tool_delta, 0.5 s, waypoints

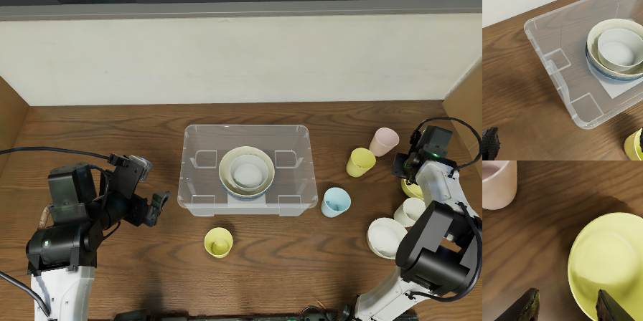R 513 774 404, 36 84 40, 90 -20 -39, 35. L -201 595 263, 36 64 68, 89 0 -46, 92. Camera 883, 1 87 49, 100 -1 0

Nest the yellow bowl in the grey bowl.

R491506505499499499501 L500500500500500500501
